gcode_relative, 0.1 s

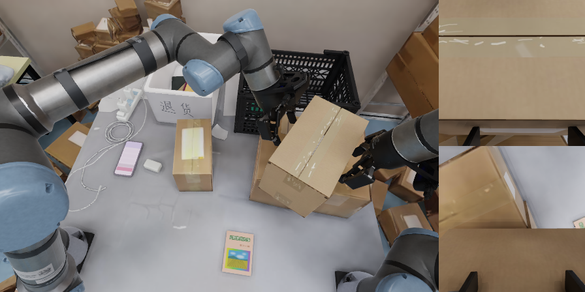R 271 -324 350, 14 26 -96, -88 47 -1, 87. L 348 -177 352, -26 -49 -83, -89 46 1, 88. Camera -42 -47 902, 51 7 -86, 14 -99 0

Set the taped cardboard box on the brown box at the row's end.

T1 G91 G1 X3.3 Y-4.5 Z0.0 A-0.1 B0.0 C0.6 S87.4
T2 G91 G1 X1.3 Y-3.7 Z0.1 A0.1 B0.0 C0.7 S87.6
